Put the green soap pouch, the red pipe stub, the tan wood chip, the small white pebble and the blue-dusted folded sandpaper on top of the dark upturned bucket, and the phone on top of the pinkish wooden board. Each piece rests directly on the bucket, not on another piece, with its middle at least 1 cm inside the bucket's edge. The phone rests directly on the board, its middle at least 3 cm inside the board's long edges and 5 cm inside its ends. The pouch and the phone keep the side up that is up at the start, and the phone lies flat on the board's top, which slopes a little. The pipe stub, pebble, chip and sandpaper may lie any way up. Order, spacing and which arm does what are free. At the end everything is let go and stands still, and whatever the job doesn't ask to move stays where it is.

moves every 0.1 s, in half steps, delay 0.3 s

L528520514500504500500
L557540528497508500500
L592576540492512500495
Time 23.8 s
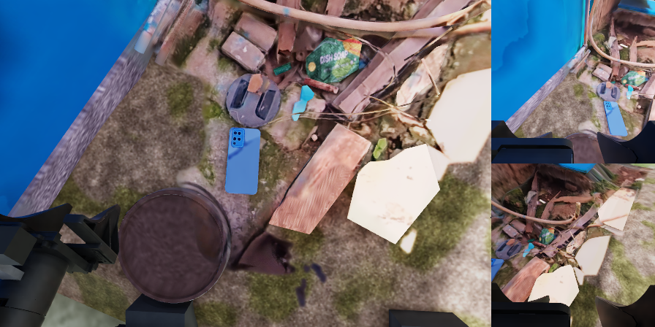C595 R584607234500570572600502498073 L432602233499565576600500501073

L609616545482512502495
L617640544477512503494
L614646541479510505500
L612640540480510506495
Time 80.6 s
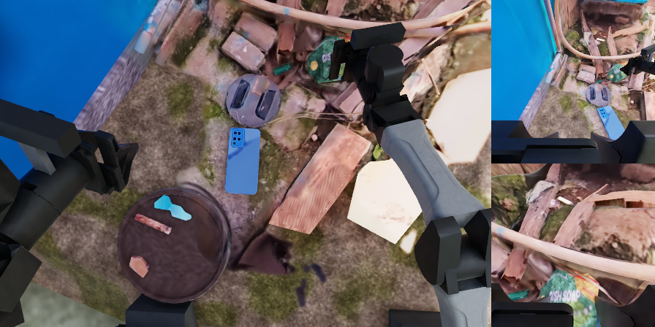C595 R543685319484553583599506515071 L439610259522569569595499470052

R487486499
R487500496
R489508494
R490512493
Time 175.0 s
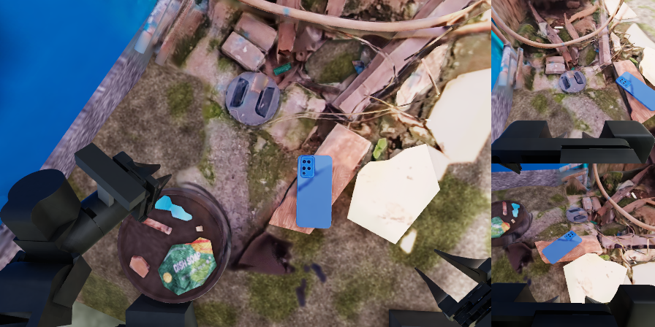C595 R561626210448569550570501571040 L449628247547568556578498437024

hold
hold
hold
hold
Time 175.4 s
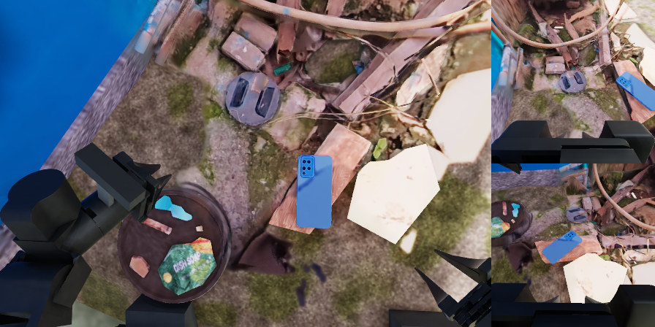C595 R561626210448569550570501571040 L449628247547568556578498437024

hold
hold
hold
hold
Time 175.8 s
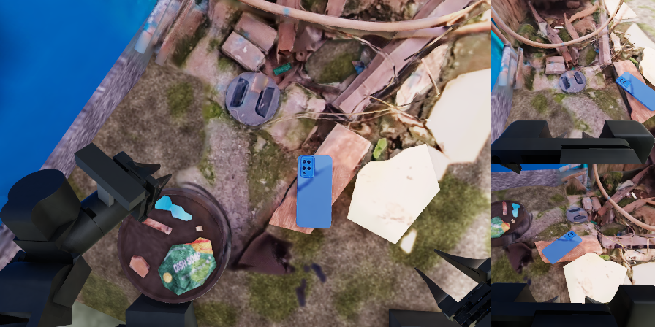C595 R561626210448569550570501571040 L449628247547568556578498437024

done
